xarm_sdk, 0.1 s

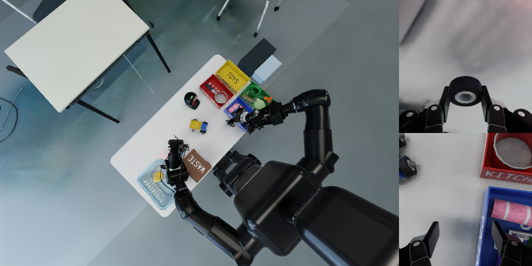R 377 -227 98, 39 10 -92, 13 -99 -5, 71. L 493 153 57, 24 -24 -94, 72 70 1, 41. Camera 385 66 1047, 7 -7 -100, -71 -71 0
right.set_servo_cartesian([376.7, -227.3, 98.1, -176.6, -23.5, 6.2])
right.set_gripper_position(694)
left.set_servo_cartesian([493.4, 153.0, 56.6, 179.7, 20.0, 134.2])
left.set_gripper_position(403)

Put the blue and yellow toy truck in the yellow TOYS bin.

right.set_servo_cartesian([384.9, -195.4, 99.3, -176.1, -28.2, 10.1])
right.set_gripper_position(700)
left.set_servo_cartesian([493.6, 152.9, 56.6, 179.6, 20.1, 134.2])
left.set_gripper_position(0)
